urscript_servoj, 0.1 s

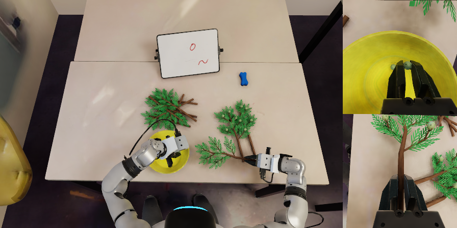R joints -31 -65 28 42 38 -33 81, 283 -229 71, 26 79 -56, 96 -14 25, 8. L joints -63 43 -46 -4 -39 66 -41, 304 35 59, 15 -50 -85, -94 -33 2, 10. Camera 59 41 1008, 40 3 -92, 3 -100 -1
servoj([-0.5347, -1.1430, 0.4861, 0.7261, 0.6659, -0.5819, 1.4063]) # right
rq_move(229) # right
servoj([-1.0972, 0.7556, -0.7980, -0.0752, -0.6858, 1.1486, -0.7127]) # left
rq_move(223) # left

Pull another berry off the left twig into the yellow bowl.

rq_move(255) # right
servoj([-1.0613, 0.7597, -0.8235, -0.0544, -0.6580, 1.0925, -0.7090]) # left
rq_move(227) # left
